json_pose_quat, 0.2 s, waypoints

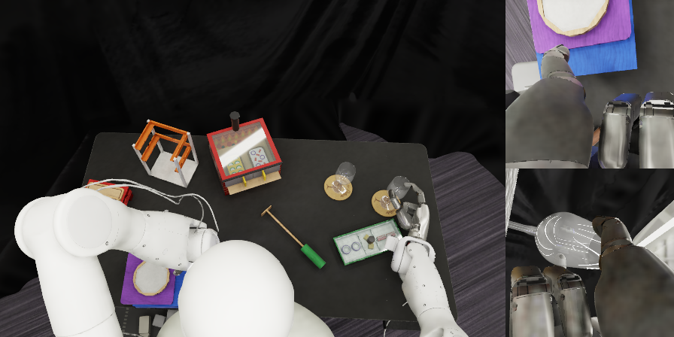R 548 -436 101, 84 55 0, -52 79 32, 53, tips -54 -67 202, -53 -132 200, -28 -76 99, -8 -78 93, 10 -84 81. L 309 180 113, 0 65 -76, 53 -64 -55, 95, tips -58 47 200, -61 161 198, -19 77 101, 2 79 94, 20 86 84. Camera 63 -15 1165, 46 2 -89, 4 -100 -1
{"right": {"position": [0.548, -0.436, 0.101], "rotation": [0.636, -0.089, 0.701, 0.310], "gripper": 0.053, "thumb": [-0.054, -0.067, 0.202], "index": [-0.053, -0.132, 0.200], "middle": [-0.028, -0.076, 0.099], "ring": [-0.008, -0.078, 0.093], "little": [0.010, -0.084, 0.081]}, "left": {"position": [0.309, 0.180, 0.113], "rotation": [0.333, -0.901, -0.261, -0.095], "gripper": 0.095, "thumb": [-0.058, 0.047, 0.200], "index": [-0.061, 0.161, 0.198], "middle": [-0.019, 0.077, 0.101], "ring": [0.002, 0.079, 0.094], "little": [0.020, 0.086, 0.084]}}

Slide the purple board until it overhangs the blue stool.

{"right": {"gripper": 0.017}, "left": {"gripper": 0.093}}
